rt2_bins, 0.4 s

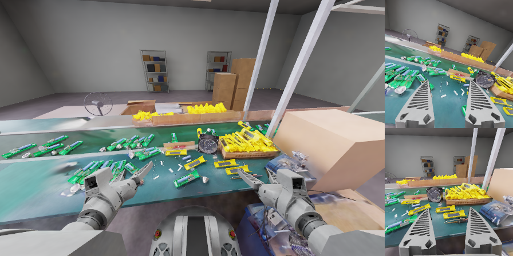R 212 -253 217, 93 2 -37, 2 -100 0, 119. L 218 266 225, 94 2 -35, 13 -95 30, 119. Base. Head 0 30. Camera -120 24 636, 86 0 -51, 0 -100 1

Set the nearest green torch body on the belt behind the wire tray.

0 128 128 128 128 128 128 2 128 128 128 128 128 128 3 145 128 128 128 128
